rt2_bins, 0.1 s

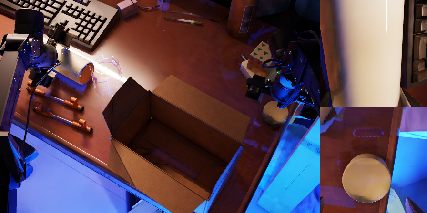R 484 -249 63, 15 -8 -99, -41 -91 2, 83. L 637 301 40, 52 -11 -85, 74 -44 51, 74. Camera -5 6 874, 52 3 -86, 2 -100 -2

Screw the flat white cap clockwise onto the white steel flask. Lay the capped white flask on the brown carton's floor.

0 128 128 128 128 128 128 10 128 128 127 128 128 128 44
